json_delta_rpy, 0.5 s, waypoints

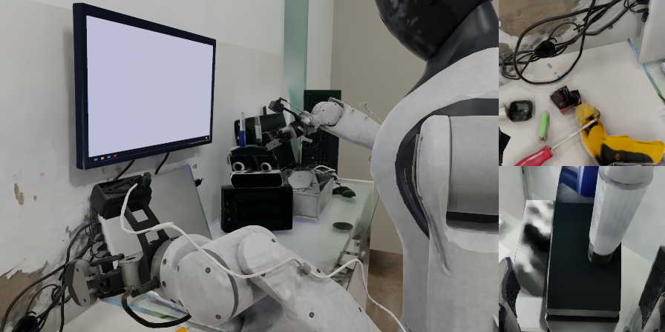R 526 -438 275, 76 49 -42, 54 -84 0, 94. L 459 342 219, 93 -27 -26, -27 -96 1, 120. Camera 73 728 477, 39 -90 -21, -92 -40 0

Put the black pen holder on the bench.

{"right": {"position": {"x": 10.2, "y": 6.5, "z": -5.6}, "rotation": {"roll": 0.1, "pitch": 0.0, "yaw": -0.2}, "grip": 0.77}}
